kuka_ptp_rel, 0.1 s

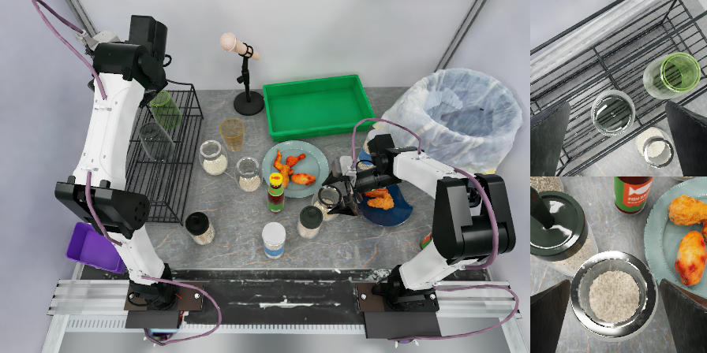R joints 6 95 53 -46 -64 -88, 255 -141 93, -7 89 -44, 100 9 1, 85. L joints -9 107 128 -81 -47 -52, 402 353 335, 45 67 -59, 84 -55 1, 87. Camera -115 15 860, 50 3 -87, 1 -100 -3

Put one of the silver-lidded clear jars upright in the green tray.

R: PTP_REL {A1 0.00, A2 0.02, A3 -0.02, A4 -0.05, A5 -0.13, A6 -0.01}
R: GRIP(85.7)
L: PTP_REL {A1 -0.79, A2 0.57, A3 1.20, A4 0.03, A5 0.62, A6 1.40}
L: GRIP(87.8)
